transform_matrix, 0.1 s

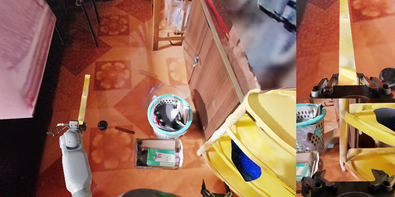R 307 -210 242, 82 13 -56, 15 -99 -1, 97. L 469 589 128, 58 33 -75, 30 -94 -19, 33. Camera 108 66 1246, 49 12 -86, 24 -97 0
right matrix: 0.553 0.150 0.819 0.307 0.078 -0.989 0.128 -0.210 0.829 -0.007 -0.559 0.242; gripper: 0.097
left matrix: 0.762 0.296 0.576 0.469 0.114 -0.937 0.331 0.589 0.637 -0.187 -0.748 0.128; gripper: 0.033

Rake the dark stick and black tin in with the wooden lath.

left matrix: 0.712 0.394 0.582 0.455 0.217 -0.911 0.351 0.599 0.668 -0.123 -0.734 0.108; gripper: 0.000
